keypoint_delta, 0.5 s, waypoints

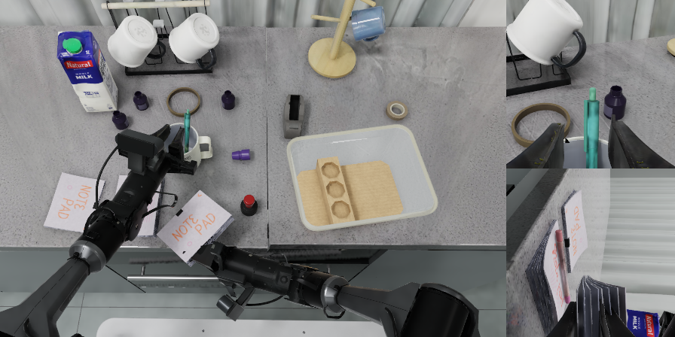R -111 769 192, -94 17 31, -16 -99 5, 9. L -156 699 417, 30 25 92, 95 -1 -30, 23. Camera 849, 1 90 44, 100 -1 0

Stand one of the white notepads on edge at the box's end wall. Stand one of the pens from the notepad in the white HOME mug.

R500500500498491500502509500 L454506465464615445452611438
